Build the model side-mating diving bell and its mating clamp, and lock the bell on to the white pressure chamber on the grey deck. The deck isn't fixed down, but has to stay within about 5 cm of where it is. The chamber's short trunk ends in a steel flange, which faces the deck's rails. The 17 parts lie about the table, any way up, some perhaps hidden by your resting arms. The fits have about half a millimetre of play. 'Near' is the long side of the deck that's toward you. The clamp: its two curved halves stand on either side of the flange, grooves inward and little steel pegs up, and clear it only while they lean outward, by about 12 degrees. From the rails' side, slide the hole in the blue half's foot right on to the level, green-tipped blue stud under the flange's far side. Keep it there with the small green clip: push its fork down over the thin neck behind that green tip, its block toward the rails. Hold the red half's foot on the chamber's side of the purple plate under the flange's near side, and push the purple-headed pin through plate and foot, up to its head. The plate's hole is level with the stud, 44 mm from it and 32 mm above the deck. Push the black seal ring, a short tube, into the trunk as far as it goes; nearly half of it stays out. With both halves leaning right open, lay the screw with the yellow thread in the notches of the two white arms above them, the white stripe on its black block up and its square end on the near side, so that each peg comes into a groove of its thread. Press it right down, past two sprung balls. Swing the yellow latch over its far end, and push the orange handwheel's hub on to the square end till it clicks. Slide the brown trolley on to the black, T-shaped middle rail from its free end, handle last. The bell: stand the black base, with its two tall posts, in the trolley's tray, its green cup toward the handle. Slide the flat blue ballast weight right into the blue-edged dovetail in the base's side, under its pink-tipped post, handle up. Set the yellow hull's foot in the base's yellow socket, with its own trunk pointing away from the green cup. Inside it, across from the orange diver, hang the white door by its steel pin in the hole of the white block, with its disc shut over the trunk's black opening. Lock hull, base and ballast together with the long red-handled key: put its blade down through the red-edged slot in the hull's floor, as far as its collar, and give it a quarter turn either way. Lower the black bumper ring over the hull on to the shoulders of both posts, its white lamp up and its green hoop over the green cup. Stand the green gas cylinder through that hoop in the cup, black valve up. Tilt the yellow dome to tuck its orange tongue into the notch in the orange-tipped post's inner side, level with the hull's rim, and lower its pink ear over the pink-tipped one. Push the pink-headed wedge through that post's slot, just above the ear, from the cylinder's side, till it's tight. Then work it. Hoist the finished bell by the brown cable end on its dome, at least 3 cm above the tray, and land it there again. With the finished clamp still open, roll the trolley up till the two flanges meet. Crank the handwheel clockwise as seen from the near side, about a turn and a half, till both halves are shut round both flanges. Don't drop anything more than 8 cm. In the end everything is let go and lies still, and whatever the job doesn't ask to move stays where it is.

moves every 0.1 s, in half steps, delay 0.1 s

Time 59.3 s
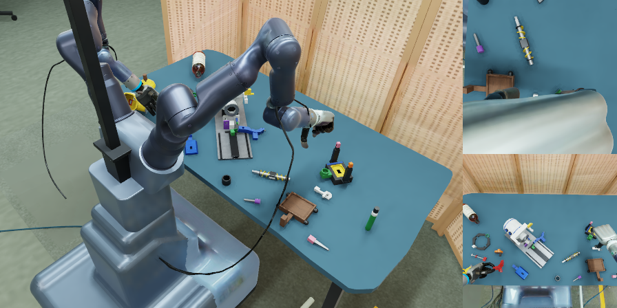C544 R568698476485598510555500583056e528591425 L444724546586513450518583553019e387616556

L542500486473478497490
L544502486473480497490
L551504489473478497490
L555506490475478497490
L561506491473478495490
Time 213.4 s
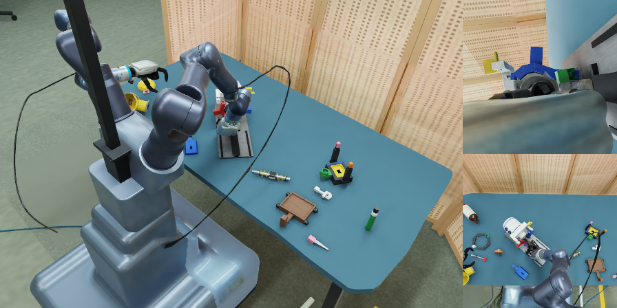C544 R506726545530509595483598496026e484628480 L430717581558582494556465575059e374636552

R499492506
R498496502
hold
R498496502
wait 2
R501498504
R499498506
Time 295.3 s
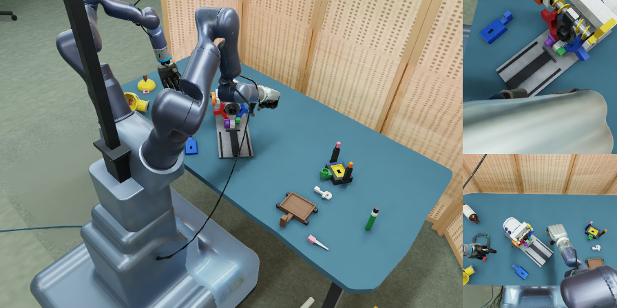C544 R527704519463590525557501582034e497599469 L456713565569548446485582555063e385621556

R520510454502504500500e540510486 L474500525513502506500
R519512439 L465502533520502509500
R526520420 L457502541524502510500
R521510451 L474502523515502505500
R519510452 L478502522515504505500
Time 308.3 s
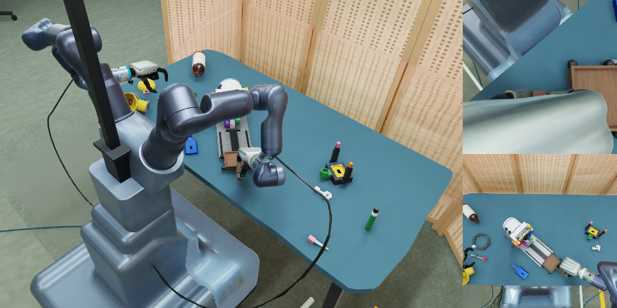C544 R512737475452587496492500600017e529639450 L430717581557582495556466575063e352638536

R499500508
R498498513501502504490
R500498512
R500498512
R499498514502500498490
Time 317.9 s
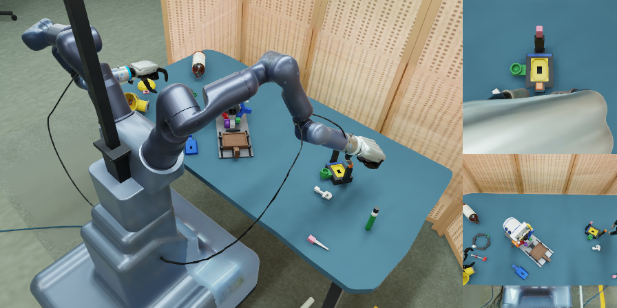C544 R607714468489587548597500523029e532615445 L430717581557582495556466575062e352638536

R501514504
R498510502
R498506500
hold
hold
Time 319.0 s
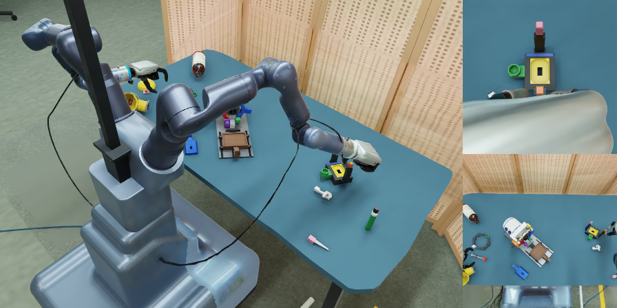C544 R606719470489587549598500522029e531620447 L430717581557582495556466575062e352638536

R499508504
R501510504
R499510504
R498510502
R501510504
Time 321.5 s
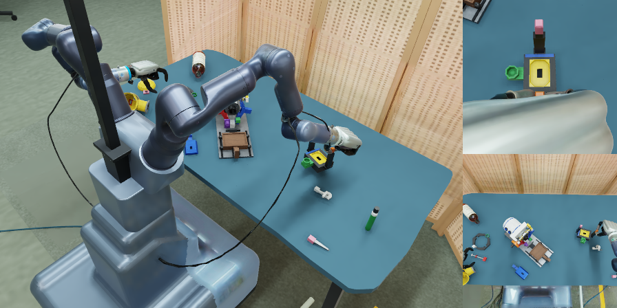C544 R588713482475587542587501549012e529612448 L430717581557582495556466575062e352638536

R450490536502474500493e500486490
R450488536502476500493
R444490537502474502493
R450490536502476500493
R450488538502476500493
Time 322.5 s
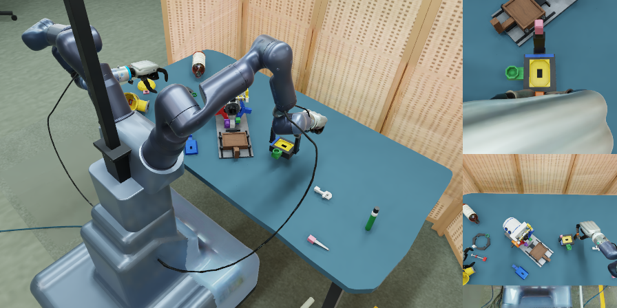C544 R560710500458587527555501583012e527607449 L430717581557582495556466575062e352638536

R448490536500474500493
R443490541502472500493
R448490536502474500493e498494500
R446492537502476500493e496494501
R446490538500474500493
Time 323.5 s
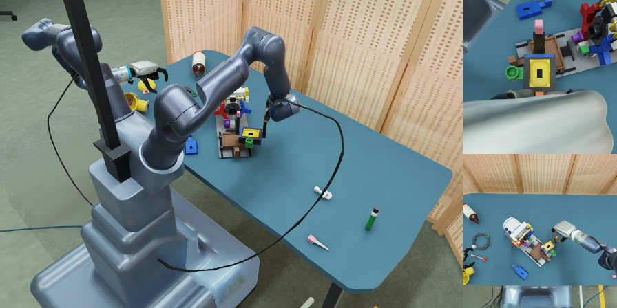C544 R533707517450587506513501599012e523606454 L430717581557582495556466575062e352638536

R447496532502474500493
R449494532502478500493
R469496520500486500493
R476504515500490500493
R480512514500490500493
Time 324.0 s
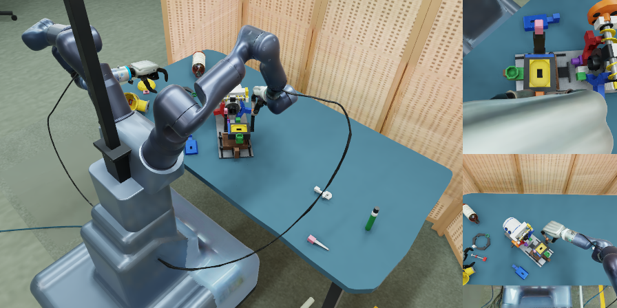C544 R524707523451587499498500600012e520607457 L430717581557582495556466575062e352638536

R476514515500490502493
R482508512502492502493
R489510504
R498512500
R500514500
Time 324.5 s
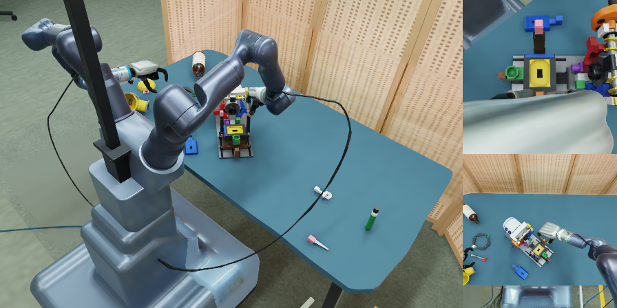C544 R521710525451587496491500600012e520610460 L430717581557582495556466575062e352638536

R498512502
R498512502
R498508502
hold
hold
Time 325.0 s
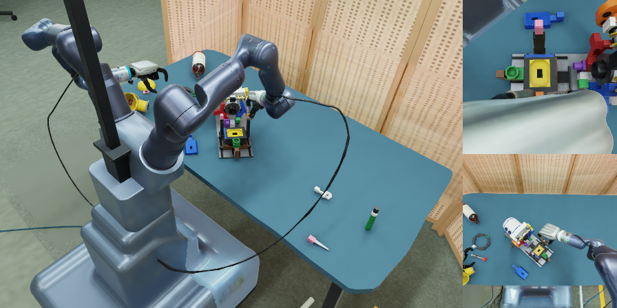C544 R521713525451587495491500600012e520613460 L430717581557582495556466575062e352638536

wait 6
R502504502498502498493
R503510504498504498493
R498512502
R496508499
R500506498
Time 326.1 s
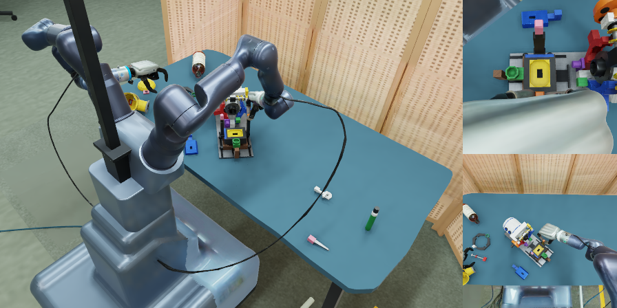C544 R521714526451587496493501600012e520614460 L430717581557582495556466575062e352638536

R500506498
R500506500
R500506500
R500508498
R500508498
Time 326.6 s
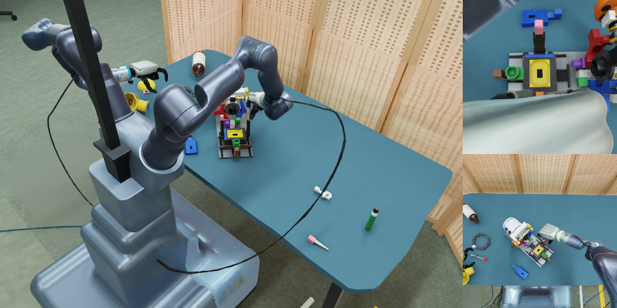C544 R521715526451587496493500600012e520615461 L430717581557582495556466575062e352638536

R500508498
R500508498
R500506498
R499506496
R499506496
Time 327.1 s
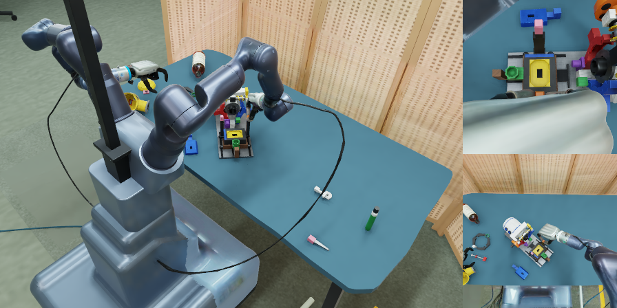C544 R521716526451587497494500600012e521616461 L430717581557582495556466575062e352638536

R499506496
R499506496
R499504496
R499504496
R499504496
R499504496
R499504496498500498523
R499504496498500498523
R499504496498500500514
R500496502500500500505
R502496502
hold
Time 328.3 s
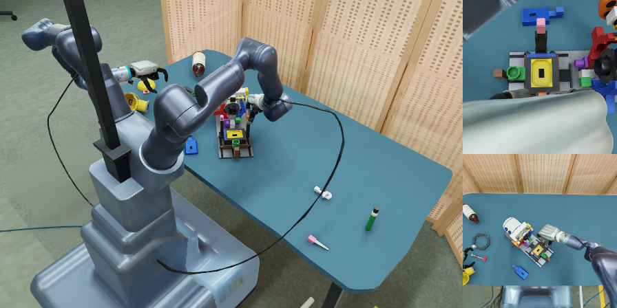C544 R521717526451587495493502600025e520616461 L430717581557582495556466575062e352638536

hold
hold
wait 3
R500480500 L510504486501506504470
R500458500 L520508474502512510470
R518450487501506496533 L533512457501520514491
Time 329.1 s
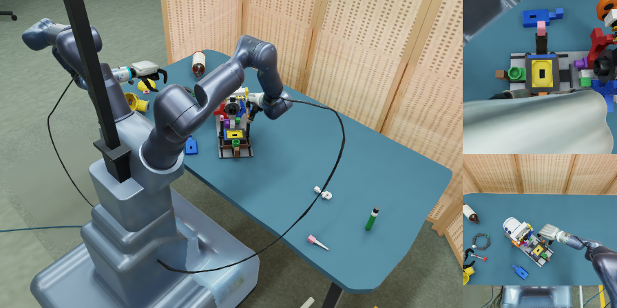C544 R521714525451587495494502600025e520613460 L431718579555583494559466574037e353638536

R535454467501512492533 L538514450501524516500
R531470470499512494516 L528510462500518512500
R535480469499514494505 L526510467500516512500
R543488457499516492500 L530512462501518516500
R550490454499520492500 L533512457501518514500
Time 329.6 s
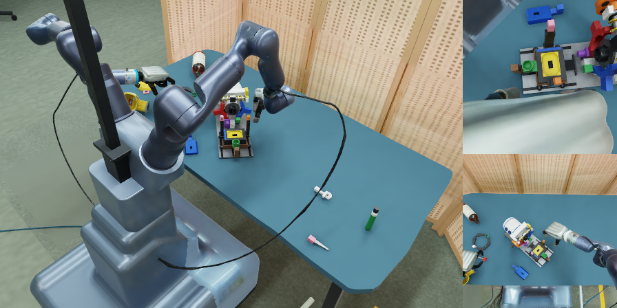C544 R528706518456590499504503600054e520603456 L439721569542590487574474562030e356635540

R548490452499520492500 L533512457501518514500
R550490450498520490500 L532514455499520514500
R548490454499520492500 L533510457499520514500
R548490452499520492500 L531512458501520514500
R552490450498518490500 L534512455501520514500
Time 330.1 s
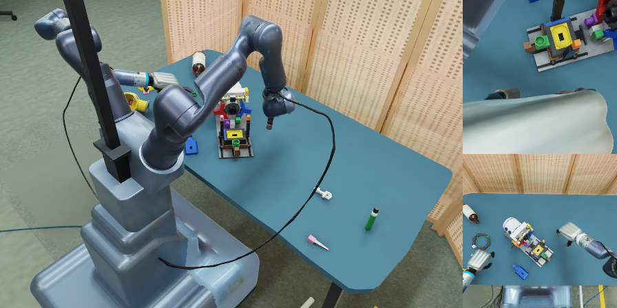C544 R540704505464593504521504598054e521597450 L447724559527595483587484547030e362634545

R550490452499518492500e511486472 L532512455499518514500
R548490452499520492500e509488472 L534512453499518514500
R548492450499520492500 L534514453499520514500
R548492450498520490500 L534512453498520513500
R550490450498520490500 L534512455501520514500
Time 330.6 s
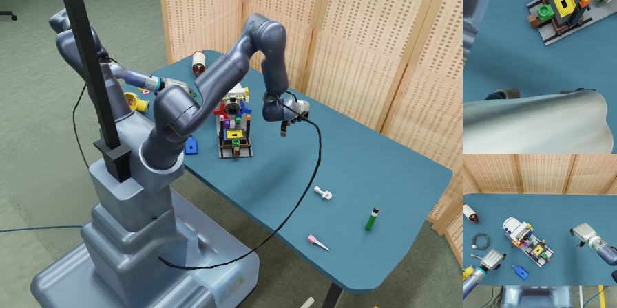C544 R553701493473596507536503593055e522594445 L455727548511598481595496531030e372633551

R546490453499518492500 L532514453499518514500
R543492457499516492500 L531512458498516513500
R524496475499510496500 L518508474499510508500
R521496480501508496500 L511514482499506506500
R522496478499508496500 L507522484499506506500
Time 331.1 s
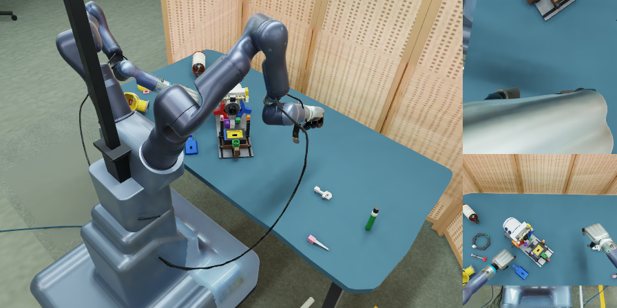C544 R562699483480598509548501588055e523592442 L462730539498598481598505518030e385632556

R522498476499508496500 L509522484499506504500
R517498483499506496500 L508518486500506502500
R510500488 L504512491
R510498490500504498500 L501510496
R510498488 L500512498
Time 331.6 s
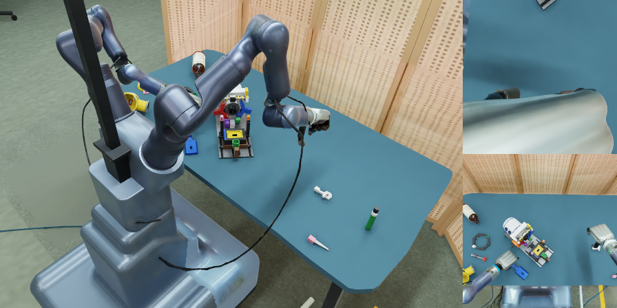C544 R566699479484598510553500585055e523592441 L464734537495598481599508514030e389635556

R510498488500504498500 L497514496
R510500488500504498500 L497516496
R510500490500504498500 L497516496
R509500492 L497512496
R503500495 L500506498e508500501
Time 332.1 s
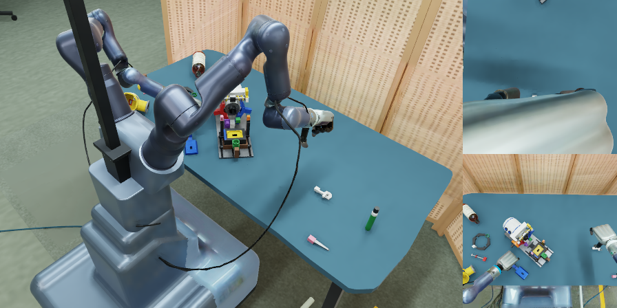C544 R568698477485598510555500583055e524592441 L463737536495598481599508514030e389638556

Le509496502
hold
hold
hold
L496512501500500502500
L496520501
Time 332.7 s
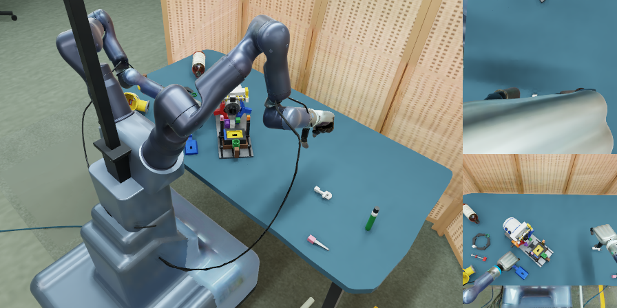C544 R569698477485598510555500583055e524592441 L463739536495598481599508514030e390639555

L495520497
L497514494
L497512494
L499512494
L497512494
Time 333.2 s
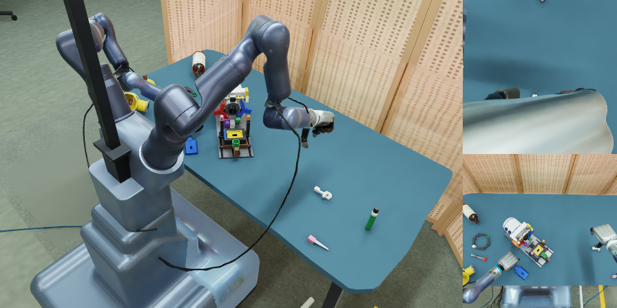C544 R569698477486598510555500583055e524592441 L463742536494598482599508514030e390641555

L497512494
L497512494
L499512494
L499512494
L497508496500500502471
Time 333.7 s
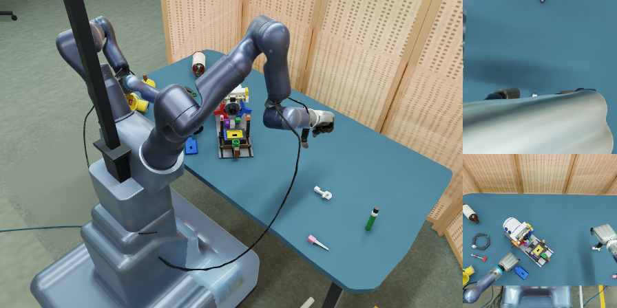C544 R569698477486598510555500583055e524592441 L463745536494598482599508514030e390643554

L497504496500500502471
L499500496500500500489
L499500496498500500489
L499500496498500500489
hold
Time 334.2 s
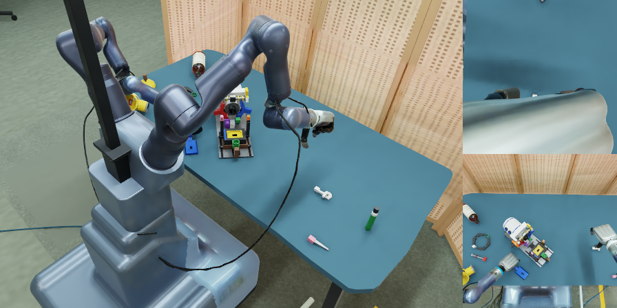C544 R569698477486598510555500583055e524592441 L462745535494598482599509514016e391643554

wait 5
L500476500
L500452500
L503452504494490509490
L500464502483482519490
L502472498480478522490
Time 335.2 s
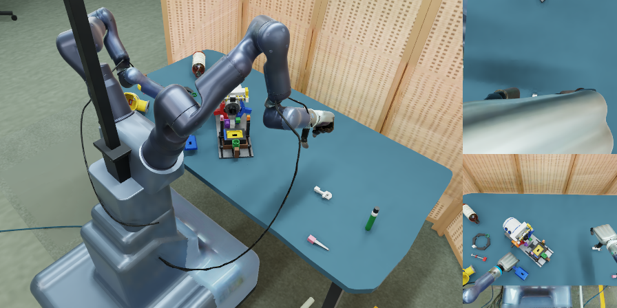C544 R569698477486598510555500583055e524592441 L462737534488596474597517519016e396634556

L499478496480478522490
L498480490482476522490
L498482490484474521490
L497486484487470519490
L497486484493468516490
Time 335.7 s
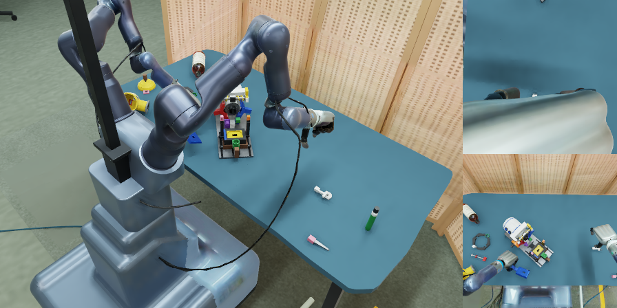C544 R569698476486598510555500583055e524592441 L461732532480587455584539537016e411620556

L497490482496466513490
L496492480500464510490
L496494478504464509490
L496496478505464507490
L497498482509464504490
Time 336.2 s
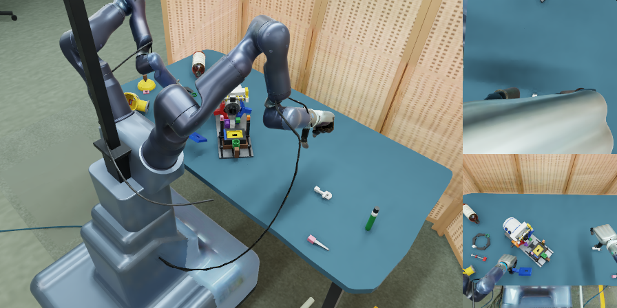C544 R569698476486598510555500583055e524592441 L460730527489585449564546562016e425619551

L497500484511466504490
L499502486515466503490
L498504488516466501490
L498506490518468501490
L499506494518468501490e557542447
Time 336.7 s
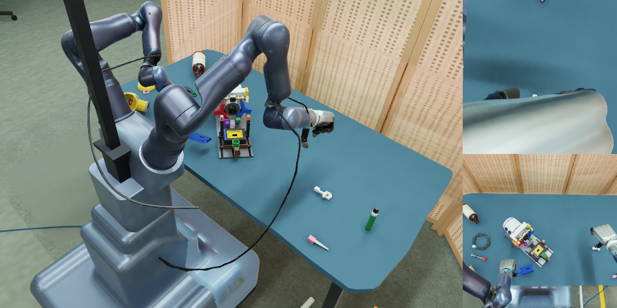C544 R569698476486598510555500583055e524592441 L460731523503591458539538584016e439629542

L501506494520470500490
L499506496520470500490
L499508494520468500490
L499508496520468500490
L501510496520470500490
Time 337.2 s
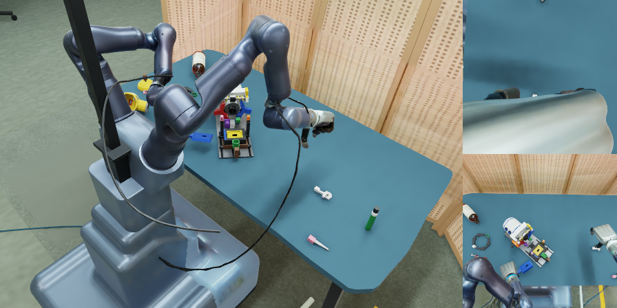C544 R569698476486598510555500583055e524592441 L460733522514596477511522597016e449640529

L504510497520468500490
L509510496516474499490
L514510497512480500490
L508506501508488499490e518490466
L508504501e518480476
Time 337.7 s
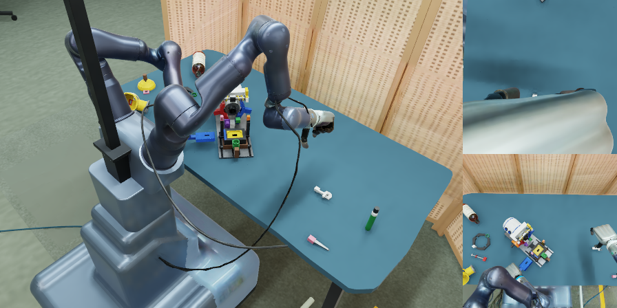C544 R569698476486598510555500583055e524592441 L462735522518598492492510599016e453646518

L511504504
L515504503
L513504504
L513506502
L513506502e508490488
